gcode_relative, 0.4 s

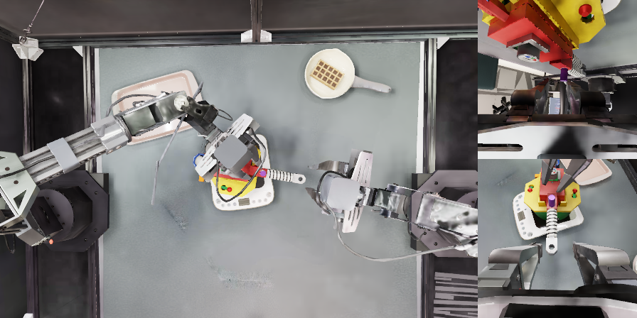R 90 -116 150, 16 69 -71, 98 -18 4, 39. L 104 3 153, -59 -61 -52, 74 -66 -7, 22. Camera 149 -1 773, -3 6 -100, 0 -100 -6

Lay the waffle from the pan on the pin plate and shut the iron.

T1 G91 G1 X47.2 Y-5.3 Z0.8 A-5.1 B1.7 C-5.5 S44.6
T2 G91 G1 X-11.2 Y-2.6 Z10.5 A7.5 B0.0 C-4.0 S28.8
